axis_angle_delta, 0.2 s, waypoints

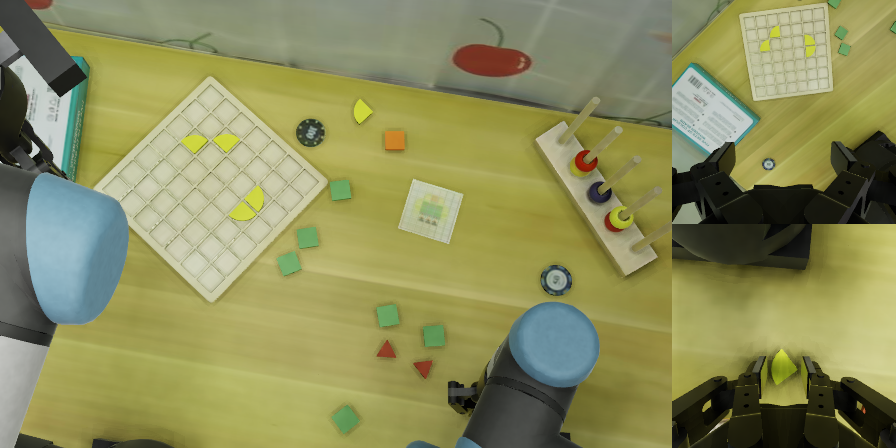R 165 -173 25, -20 -2 -98, -8 100 0, 32. L 325 314 331, 0 -2 -100, -67 -74 1, 85. Camera 138 15 1012, 23 3 -97, 13 -99 0

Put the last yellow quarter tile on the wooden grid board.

right position: 0.0 0.1 -0.3; rotation: 0.49 -0.41 -0.77 0.4; gripper: 3.1
left position: 0.0 0.0 0.0
